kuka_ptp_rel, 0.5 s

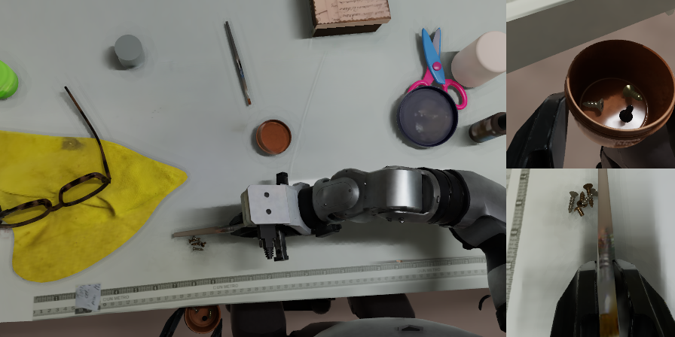R joints -73 -10 52 -5 68 64 9, 166 162 12, -20 74 -65, 98 10 -18, 9. L joints 68 18 23 -14 -25 -33 -55, 40 211 -54, 78 -41 -47, -47 -88 0, 48. Camera 150 200 698, 14 -8 -99, 0 -100 9

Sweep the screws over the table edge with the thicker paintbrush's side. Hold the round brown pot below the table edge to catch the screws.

R: PTP_REL {A1 1.15, A2 1.12, A3 1.12, A4 -5.68, A5 1.78, A6 1.91, A7 -1.79}
R: GRIP(0.0)
L: GRIP(40.8)
